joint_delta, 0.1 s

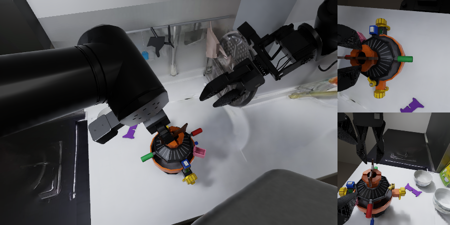R joints -136 -51 132 -85 -167 67 -1, 428 -106 331, 0 77 -64, 18 -63 -76, 92. L joints -143 21 -125 -104 -69 -54 21, 404 20 258, 6 -25 -97, 97 24 -1, 32. Camera 143 81 766, 54 -15 -83, -26 -97 0

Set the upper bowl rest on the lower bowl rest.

L483507504501495489518499
